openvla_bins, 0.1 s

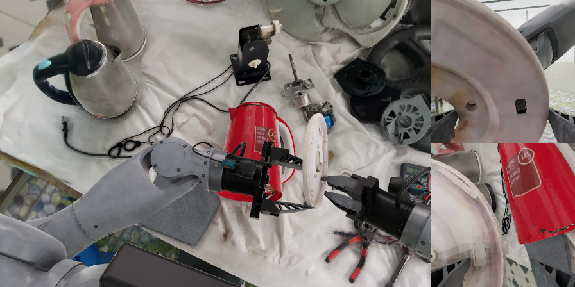R 217 85 677, -72 -30 63, 32 66 68, 43. L 168 81 616, 97 15 -20, -21 93 -31, 64. Camera 942, 0 -31 -95

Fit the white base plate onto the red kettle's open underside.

128 128 128 128 128 128 134 124 127 131 127 124 124 73
